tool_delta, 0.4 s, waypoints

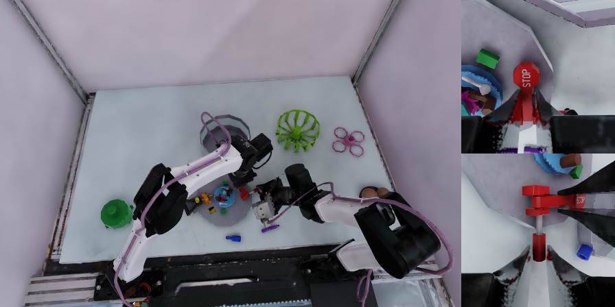R 84 885 359, -79 57 23, -32 -70 63, 12. L 18 878 379, -13 96 25, 88 0 47, 11. Camera 923, -1 87 49, 100 1 0

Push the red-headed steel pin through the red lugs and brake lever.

R508500506499500498488 L500502500499500500489
